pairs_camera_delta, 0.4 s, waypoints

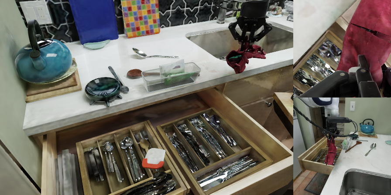R 352 -180 677, 11 75 65, 91 19 -37, 10. Camera 442, -1 -78 -63

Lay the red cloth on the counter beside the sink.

position x=+11 y=-42 z=+99 rotation rx=+4.7 ry=+27.1 rz=+15.4 grip=-10
